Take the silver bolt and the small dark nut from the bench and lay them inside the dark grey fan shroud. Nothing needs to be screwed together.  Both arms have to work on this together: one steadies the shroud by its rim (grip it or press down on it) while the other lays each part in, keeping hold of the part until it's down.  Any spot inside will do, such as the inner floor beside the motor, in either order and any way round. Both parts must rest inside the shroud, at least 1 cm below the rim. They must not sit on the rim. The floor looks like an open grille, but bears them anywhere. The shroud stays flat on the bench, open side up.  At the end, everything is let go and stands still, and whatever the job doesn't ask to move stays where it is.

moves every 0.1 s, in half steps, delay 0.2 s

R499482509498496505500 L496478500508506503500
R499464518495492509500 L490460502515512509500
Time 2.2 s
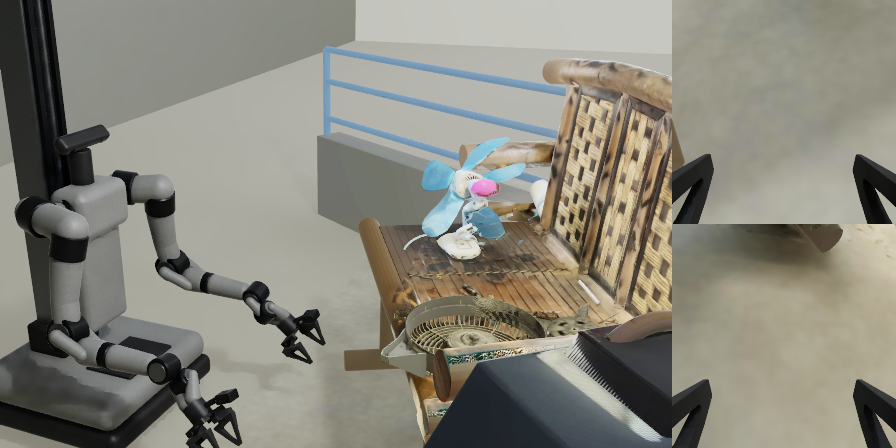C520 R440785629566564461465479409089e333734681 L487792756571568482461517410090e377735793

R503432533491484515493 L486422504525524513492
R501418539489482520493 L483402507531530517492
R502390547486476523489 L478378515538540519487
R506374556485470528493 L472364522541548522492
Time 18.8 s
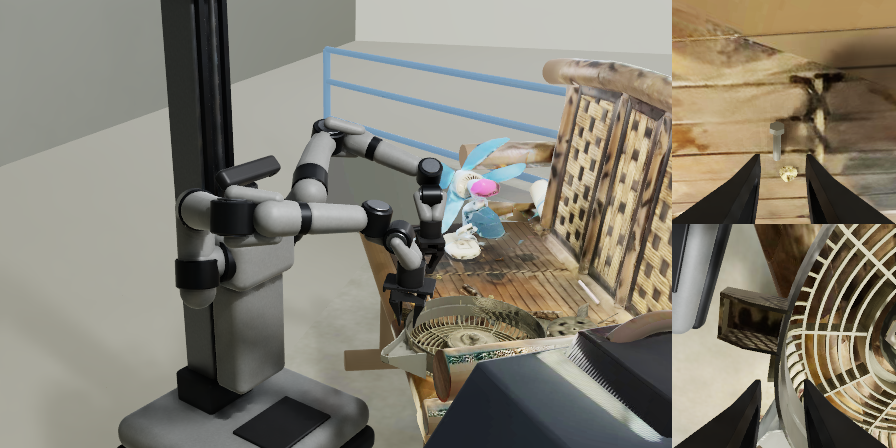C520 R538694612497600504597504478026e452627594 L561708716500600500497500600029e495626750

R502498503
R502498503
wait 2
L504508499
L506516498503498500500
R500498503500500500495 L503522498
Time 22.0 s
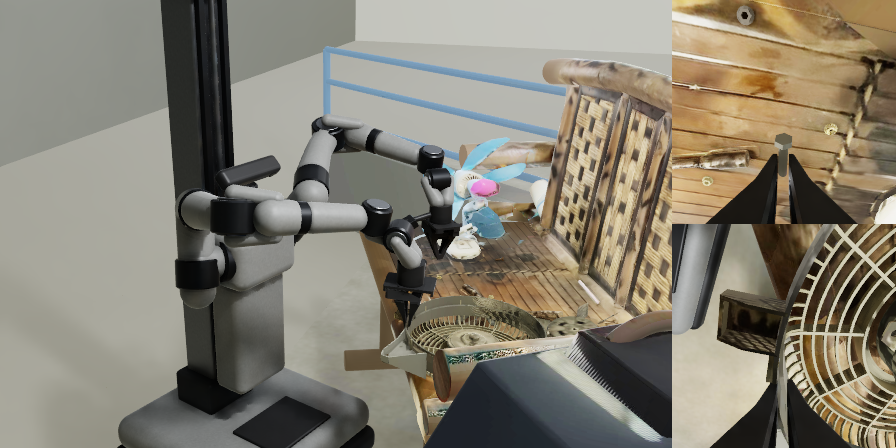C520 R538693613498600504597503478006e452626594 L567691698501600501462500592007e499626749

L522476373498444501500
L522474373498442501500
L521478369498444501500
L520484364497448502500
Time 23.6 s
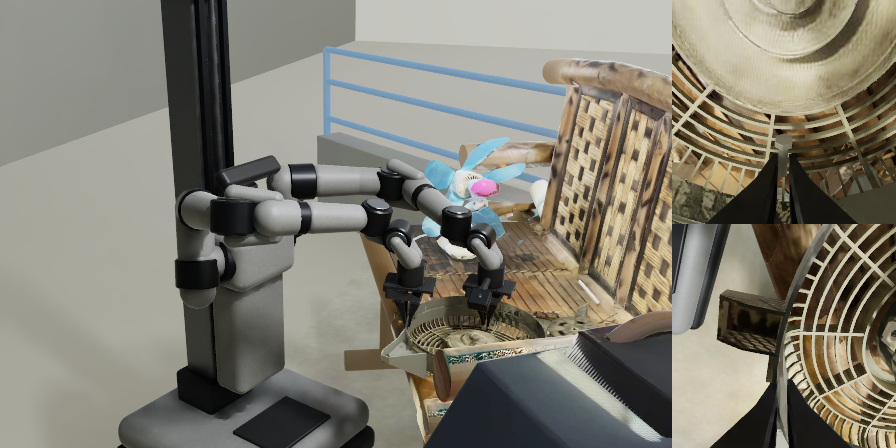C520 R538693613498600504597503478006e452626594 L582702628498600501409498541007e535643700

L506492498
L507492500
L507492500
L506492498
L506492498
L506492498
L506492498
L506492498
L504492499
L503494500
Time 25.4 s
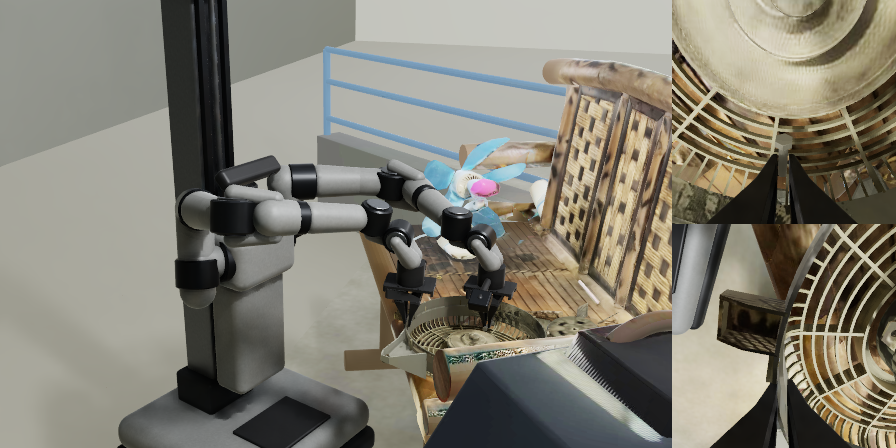C520 R538693613498600504597503478006e452626594 L583702627499600500409499541007e535643700

L501506502
L500516500
L498520501
L497524502
L497522502e495494494
L497518502e495490494
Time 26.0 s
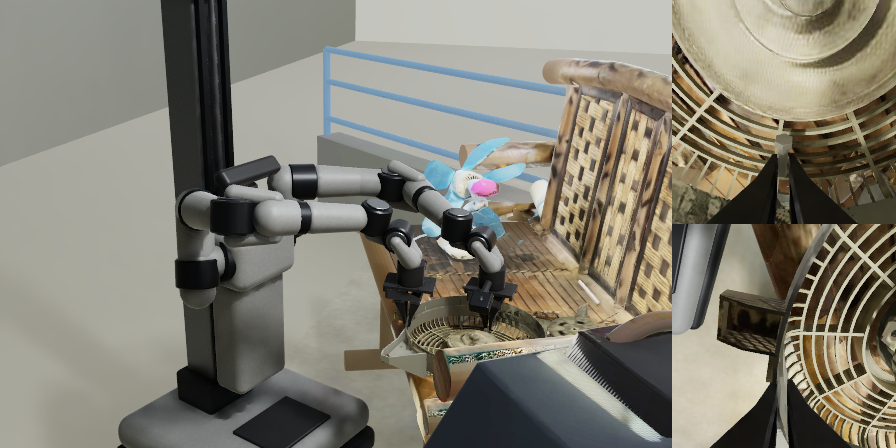C520 R538693613498600504597503478006e452626594 L583704627500600500409500541007e535643700

L502510506
L503504500
L500502500502500499520
L498500501502500499520
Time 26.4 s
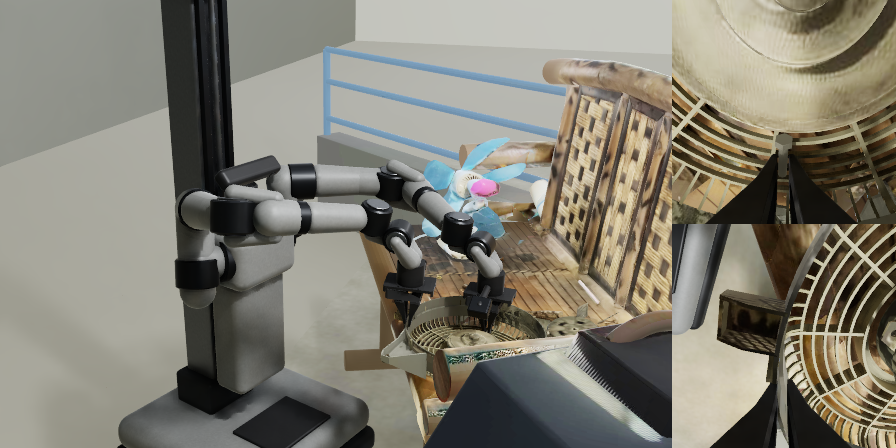C520 R538693613498600504597503478006e452626594 L583706628500600500409500541007e535643700

L501500502500500500514
hold
L500504503e496494495
L500506503e496494495
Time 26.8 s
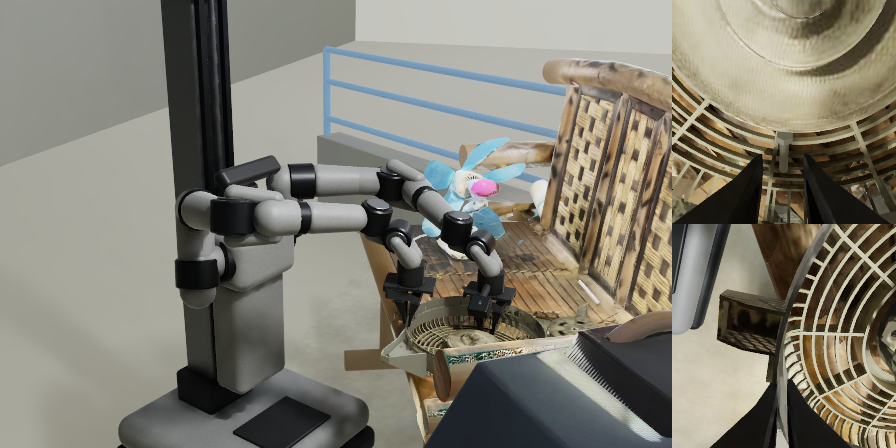C520 R538693613498600504597503478006e452626594 L583705627500600500409500542026e534642700

L502504503
L498504501
L498504501
L500504503
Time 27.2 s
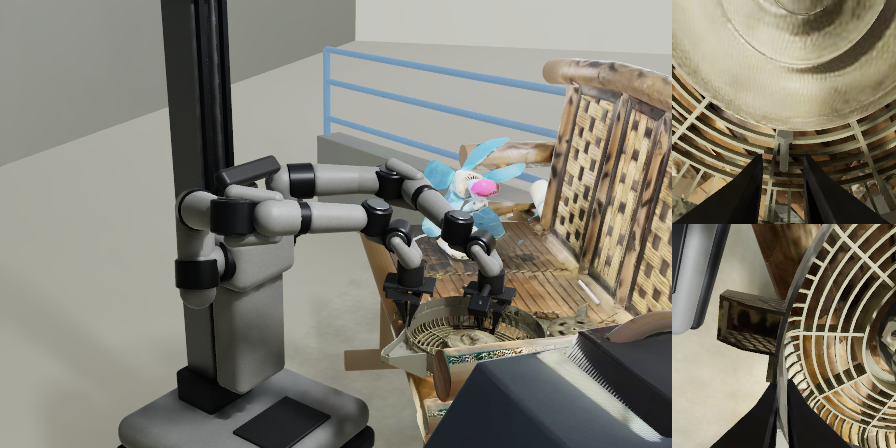C520 R538693613498600504597503478006e452626594 L583705627500600499409500542026e534642700

L500504503
L500504503
L500504503
L501506504
L500504503
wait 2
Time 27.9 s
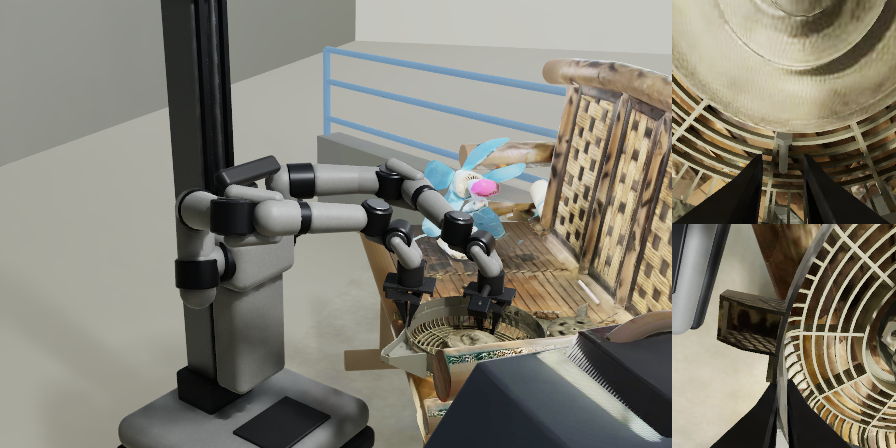C520 R538693613498600504597503478006e452626594 L583706627500600500409500542026e534641700

L500472503
L501444502
L498402504
L495380506
L474398545499498498500
L455428587500496497500e447436583
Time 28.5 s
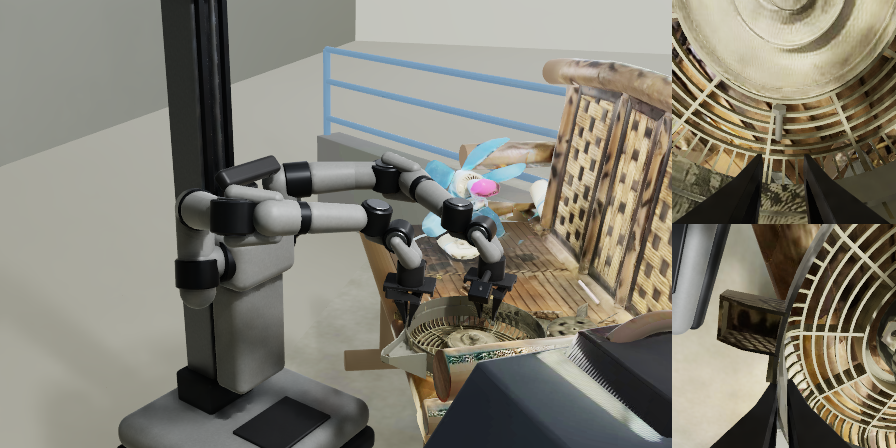C520 R538693613498600504597503478006e452626594 L582692628498600500409498542026e530635703

L440474626503490500500e438446610
L444488628500486497500
L439500624498486497500
L439512624499486498500
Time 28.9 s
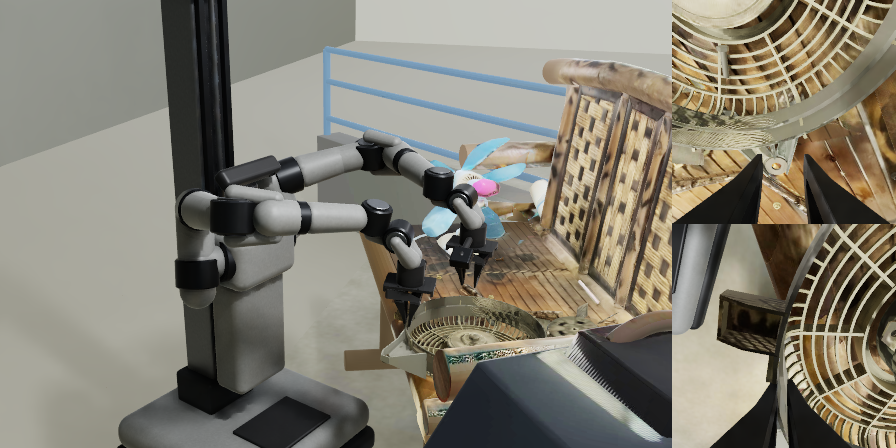C520 R538693613498600504597503478006e452626594 L571684647499600502408498538026e520626718

L439528624500486500500
L440534619499486498500
L439542614499488498500
L440546613499488498500
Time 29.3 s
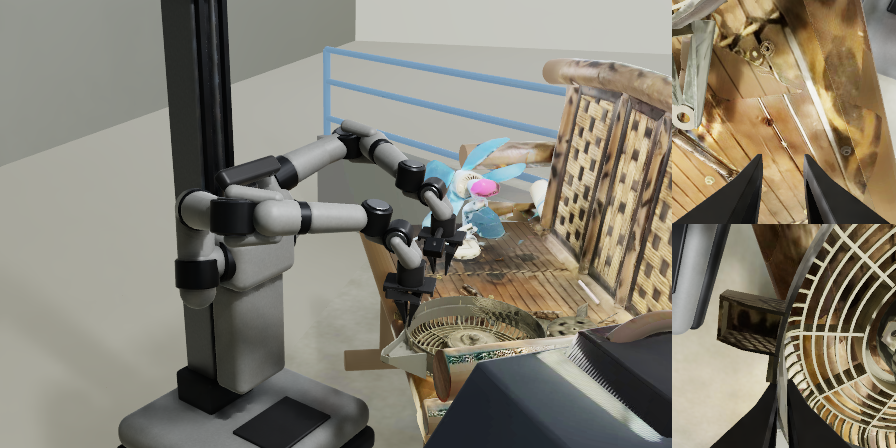C520 R538693613498600504597503478006e452626594 L558690671499600502405499531026e506626738

L459560584498490497500
L472570556498494497500
L485564527
L490554510
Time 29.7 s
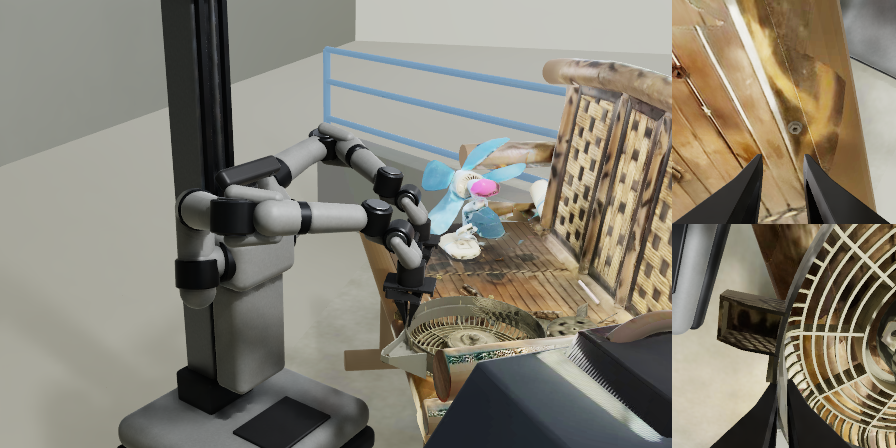C520 R538693613498600504597503478006e452626594 L549702689500600501403500524026e493631751

L498528501
L494512499
L496502498
L496502498
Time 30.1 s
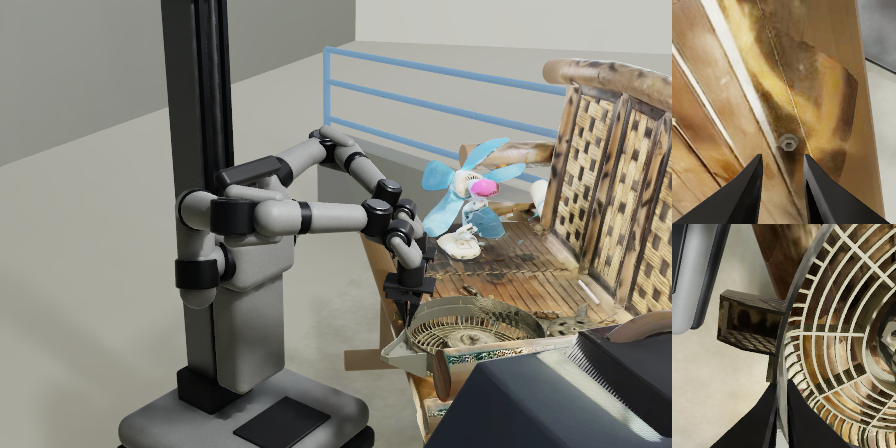C520 R538693613498600504597503478006e452626594 L549708691500600501403500524026e493633752

L496502498
L496500498
L496500498
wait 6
L497508500497502500500
L494516502
L495520504
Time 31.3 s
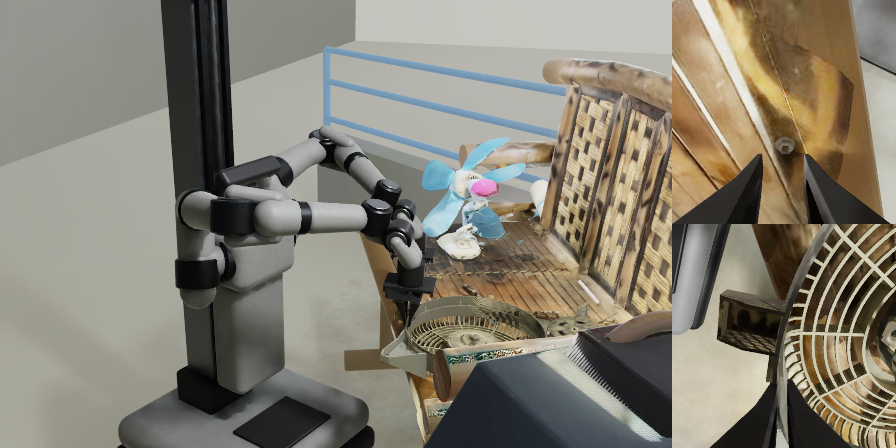C520 R538693613498600504597503478006e452626594 L548709690500600501403500525026e493633752

L498520501
L502514499
L498512501
L500506500498500501495
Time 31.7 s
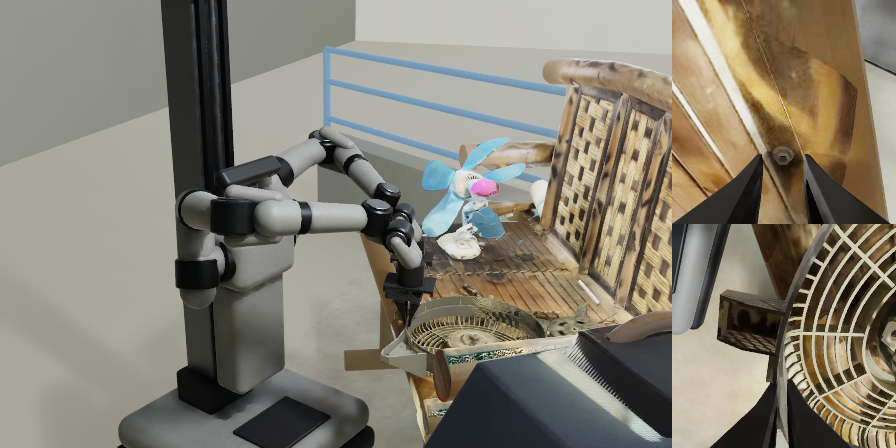C520 R538693613498600504597503478006e452626594 L548712691500600500403500525026e493633753

L500504500498500501495
L501502502500498500492
L503500500502498499492
L503500500500498500492
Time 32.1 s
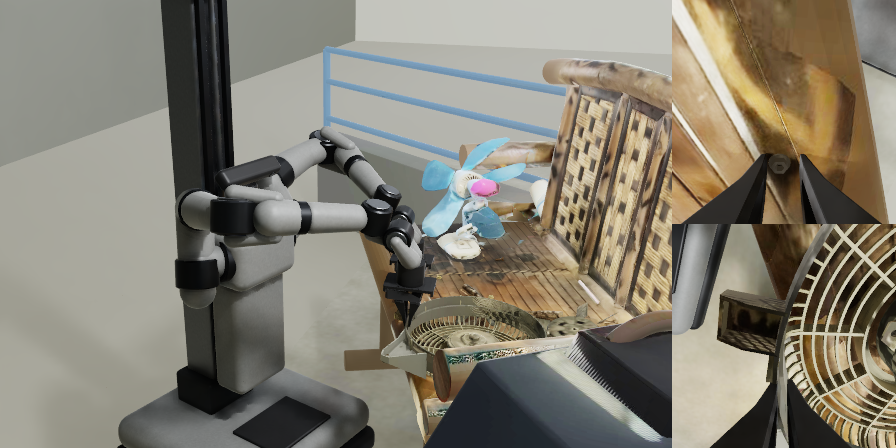C520 R538693613498600504597503478006e452626594 L547713690500600499403500526019e493633752

L502500503500498500494
L502500503500498500495
L502500503500498500495
L504500502502498499495
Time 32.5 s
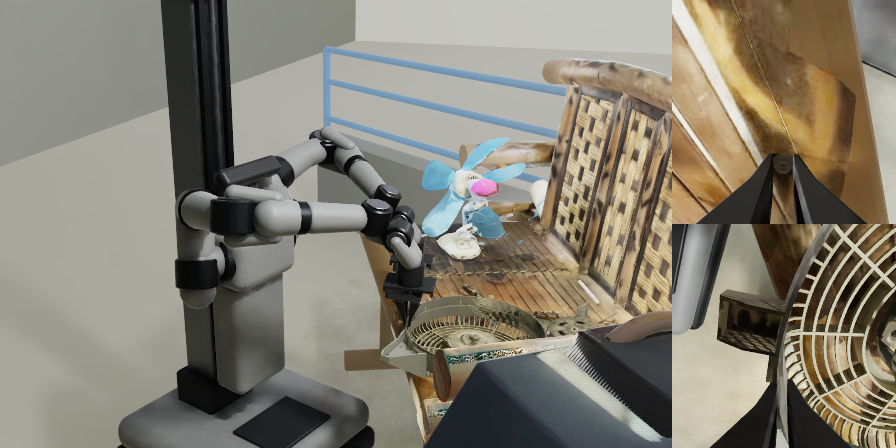C520 R538693613498600504597503478006e452626594 L547713690500600499403500526012e493633752

L503500500502498499506
hold
hold
hold
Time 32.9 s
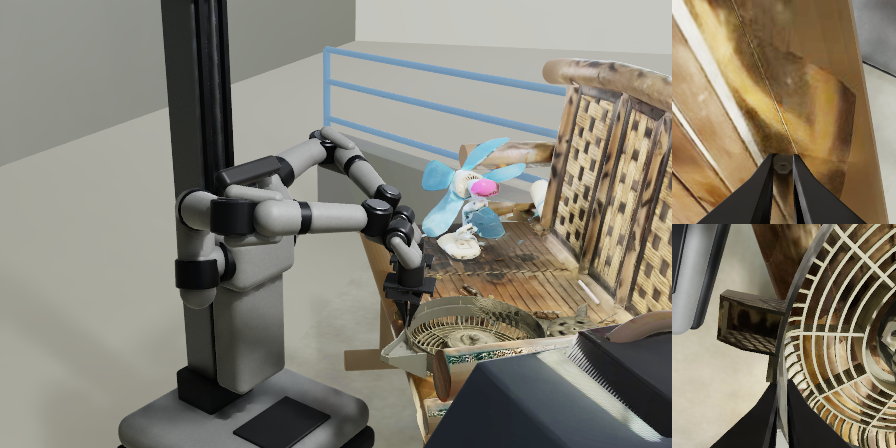C520 R538693613498600504597503478006e452626594 L547713690500600500403500525012e493633752

hold
hold
hold
L501478502
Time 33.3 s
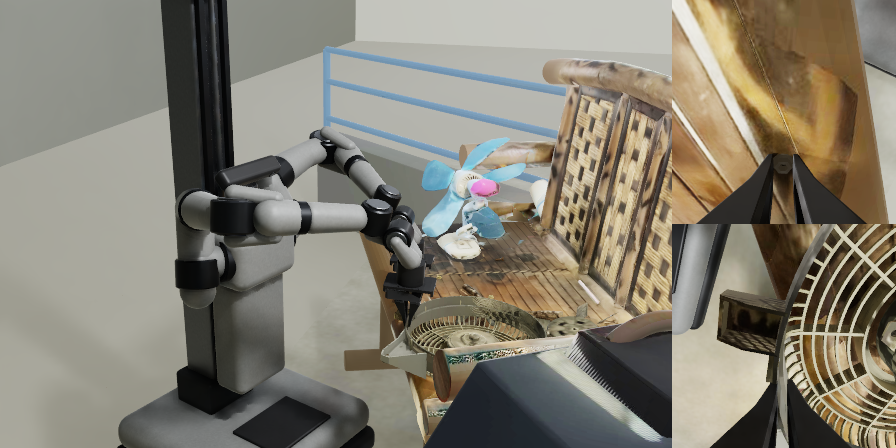C520 R538693613498600504597503478006e452626594 L547713690500600500403500525012e493633752

L501456502
L507422490
L517400477499496498500
L532406440499494498500
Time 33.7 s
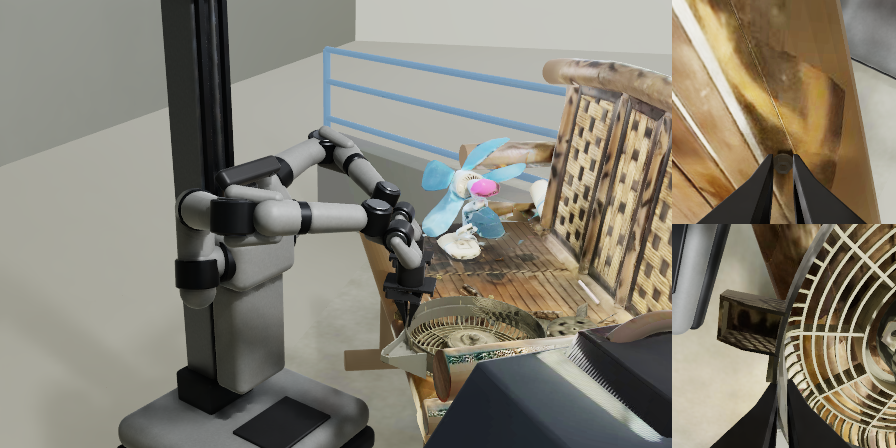C520 R538693613498600504597503478006e452626594 L547706689498600500403499525012e494632751

L542422410500492500500
L545442388503494500500
L543456385502494503500
L545468381502494503500
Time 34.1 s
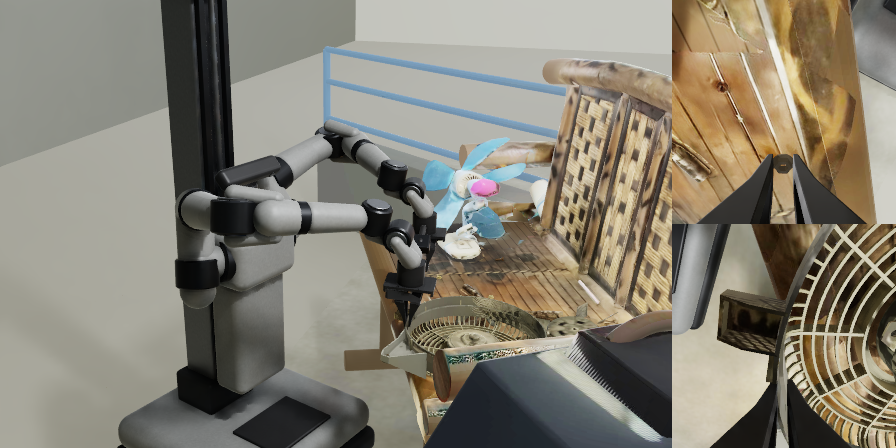C520 R538693613498600504597503478006e453626594 L556689674502600499402502519012e502627741

L546472379501494504500
L548484375501496504500
L550492374502496503500
L544524383
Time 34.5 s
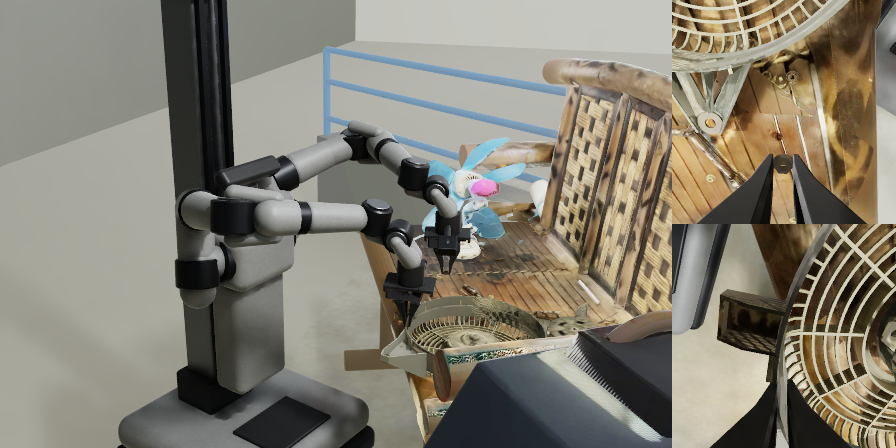C520 R538693613498600504597503478006e453626594 L566682651501600499401501513012e517625719

L538550388
L520582434
L508596474
L502578499
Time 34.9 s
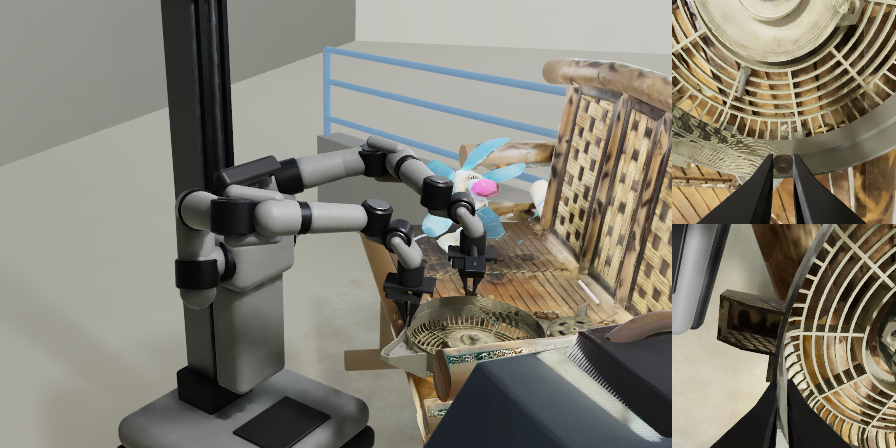C520 R538693613498600504597503478006e453626594 L575690630500600500401500513012e527630701

L502554503
L501520502
hold
L502494499
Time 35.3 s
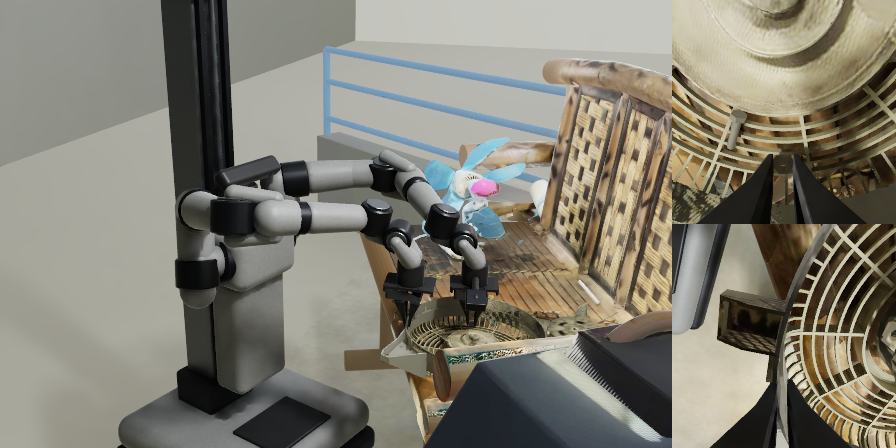C520 R538693613498600504597503478006e452626594 L575703630500600501401499513012e531636698

L503496500
L503496500
L503496500
L503494500
L503496500
L503496500
L501496502
L501496502
L501496502
L502494499
L502496499
L501504502
L501512502
L501514502
L500512500
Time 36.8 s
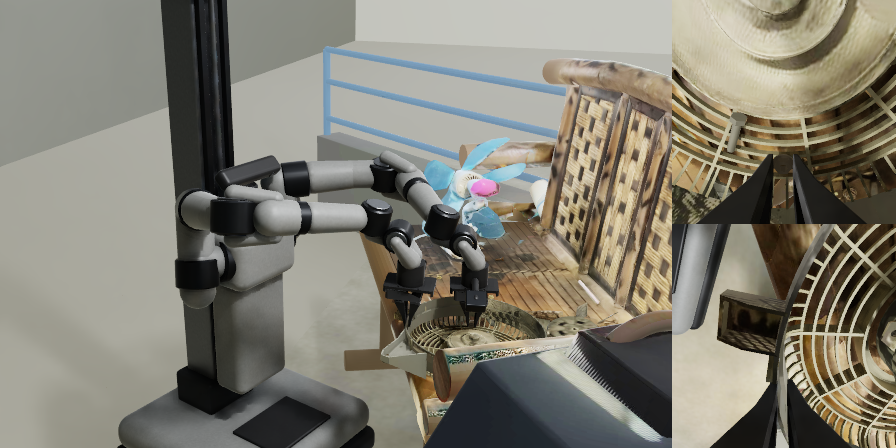C520 R538693613498600504597503478006e452626594 L575704630500600501401500513012e531637698

L500508500
L500508500
L500506500
L501504502
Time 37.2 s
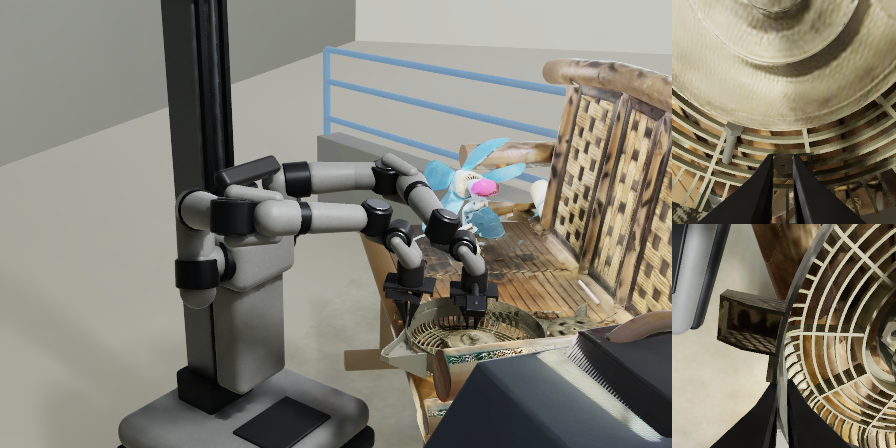C520 R538693613498600504597503478006e452626594 L575706630500600501401500513012e532638699

L500498500499500498515
L500494500499500498515
L500494500500500500510
L503494500
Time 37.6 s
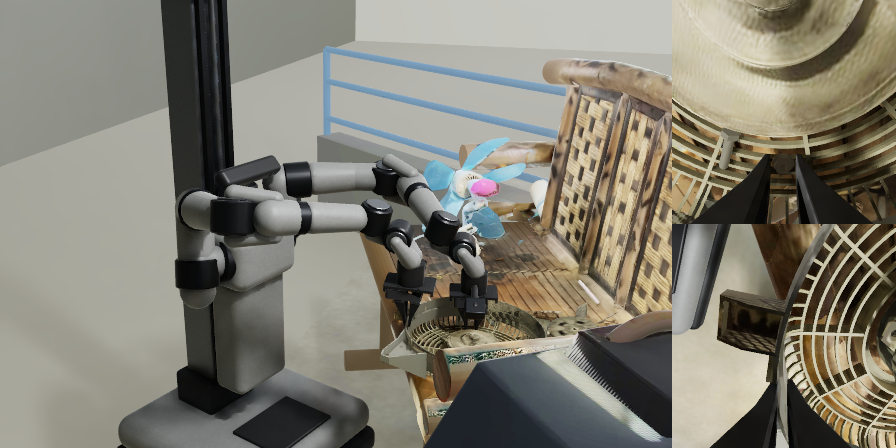C520 R538693613498600504597503478006e452626594 L575707630500600500401500513025e532638699

L501496502
L501496502
L501496502
L500496500
L500496500
L503496500
L503496500
L501496502
L501496502
L501496502
L501496502
L501466502
L501438502
R500500500500500500521 L504396499
R500500500500500500521 L506378501
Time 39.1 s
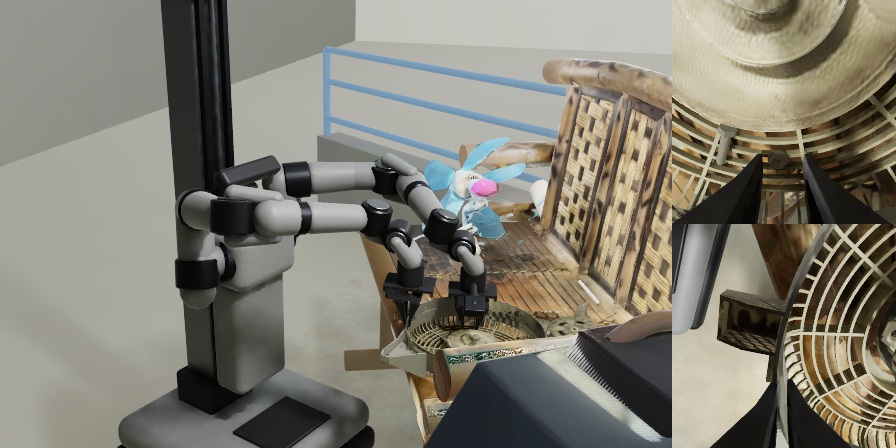C520 R538693613498600504597503478006e452626594 L574702630499600500401499512026e530635699

R500490500500500500514 L497382515
R500480500 L487398530
R496458498 L486436544
R494440495 L489462548
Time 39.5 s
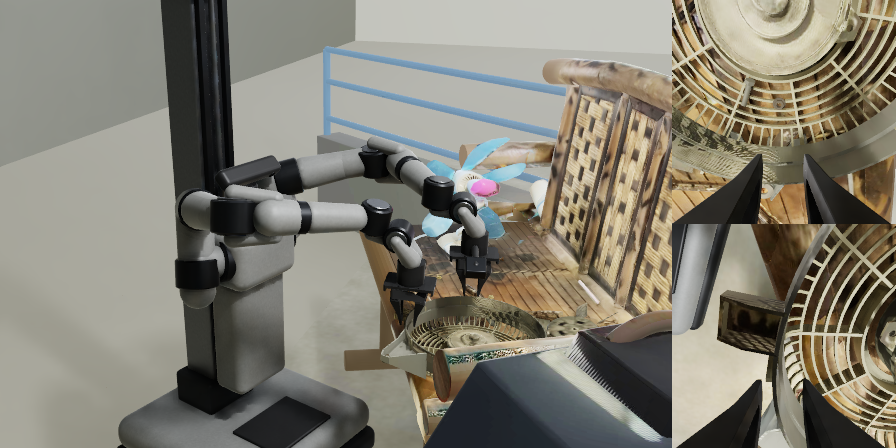C520 R538692613498600504598503478025e452626595 L573680632499600500401500513026e524626700

R476436488 L490486530e473476521
R459444483e448462514 L494496512e478480501
R455464487e447468513 L503492500
R460476493 L502490496
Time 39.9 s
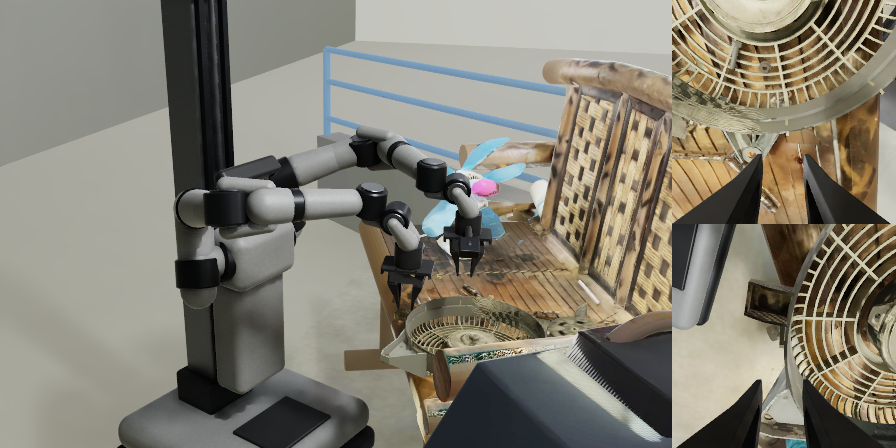C520 R535681612499600505597502477025e447622596 L571677640498600501401498511026e520622705

R476490498 L500494497
R489500498 L500496497
R494502502 L500496497
R494502502 L502496499
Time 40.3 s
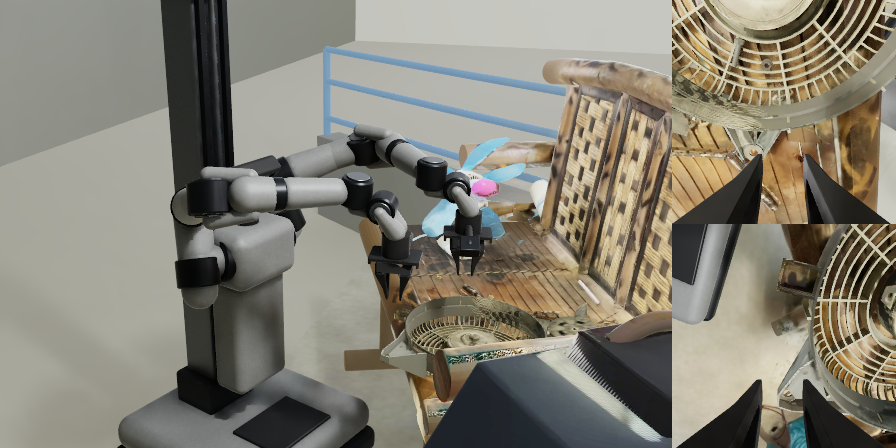C520 R530677611500600504597501477025e442618597 L571676639500600501401499512026e519621705

R494504502 L502496499
R494504502 L502496499
R494504502 L502496499
R494502502
R494504502
R497502502
R497502502
R497502502
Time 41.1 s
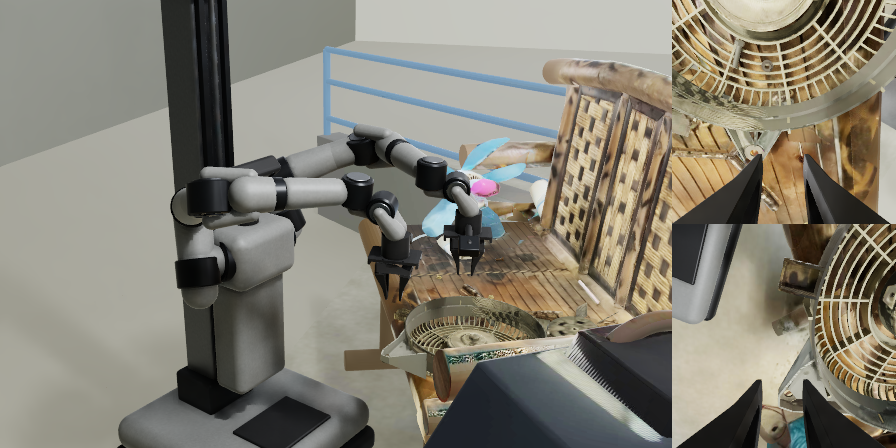C520 R530678611499600504597502477025e441618597 L571676639500600500401500512026e518621705

hold
hold
hold
hold
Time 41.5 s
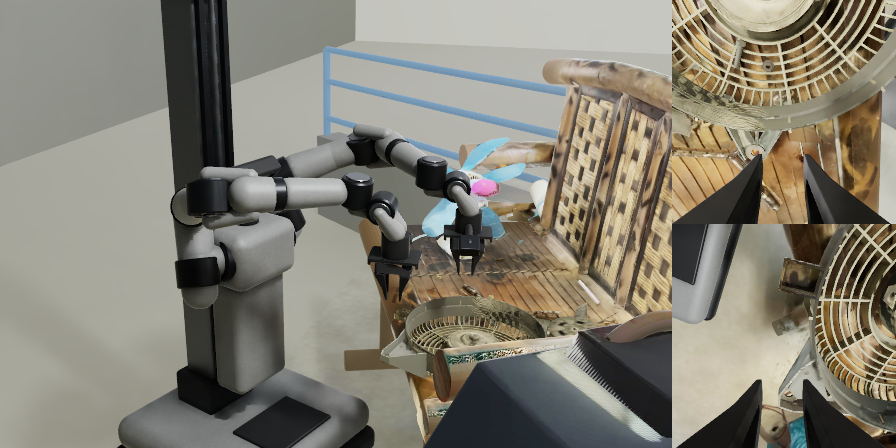C520 R530678611499600504597502477025e441618597 L571676639500600500401500513026e518621705

hold
hold
hold
hold
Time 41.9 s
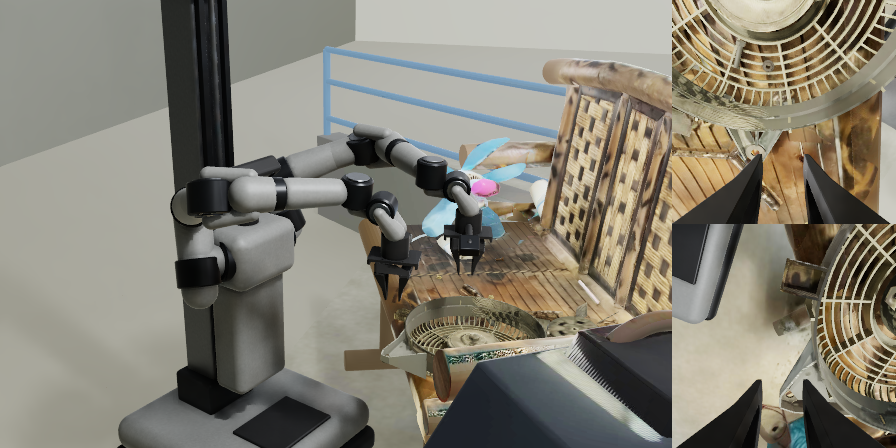C520 R530678611499600504597502478025e441618597 L571676639500600500401500513026e518621705

hold
hold
hold
hold
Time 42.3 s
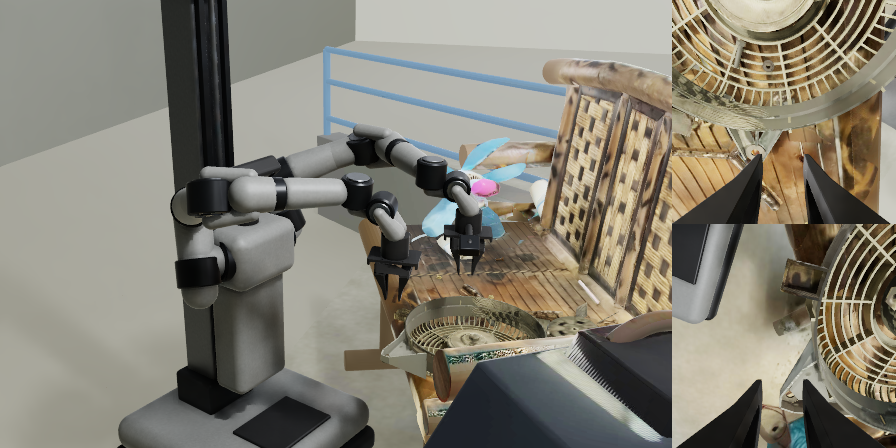C520 R530678611499600504597502478025e441618597 L571676639500600500401500513026e518621705

done
